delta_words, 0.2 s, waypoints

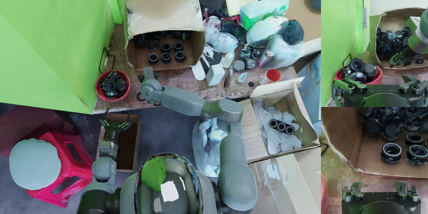R -80 1203 621, -10 75 66, 99 0 15, 73. L -215 1101 375, 11 24 97, 99 0 -11, 103. Camera 1257, -1 94 33, 100 1 0

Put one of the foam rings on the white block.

R left 33 down 16 near 111 tipnear 10 ccw 7 tipright 2 open 1
